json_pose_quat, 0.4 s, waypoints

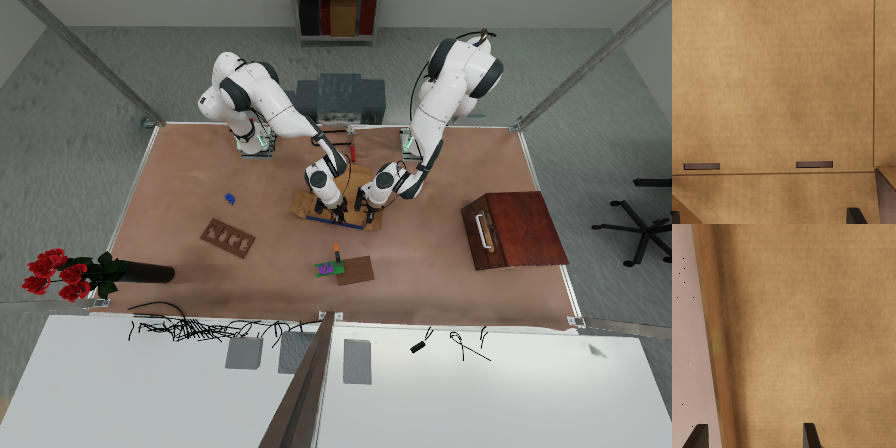R 492 63 86, 6 31 -95, -98 21 1, 56. L 460 195 48, -1 -5 -100, -98 19 0, 88. Camera 854 35 1063, -31 -2 -95, -2 100 -1
{"right": {"position": [0.492, 0.063, 0.086], "rotation": [0.122, -0.621, 0.767, 0.103], "gripper": 0.056}, "left": {"position": [0.460, 0.195, 0.048], "rotation": [0.019, 0.636, -0.772, 0.018], "gripper": 0.088}}

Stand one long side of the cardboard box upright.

{"right": {"position": [0.526, 0.057, 0.047], "rotation": [0.119, -0.627, 0.763, 0.099], "gripper": 0.055}, "left": {"rotation": [0.020, 0.635, -0.772, 0.017]}}
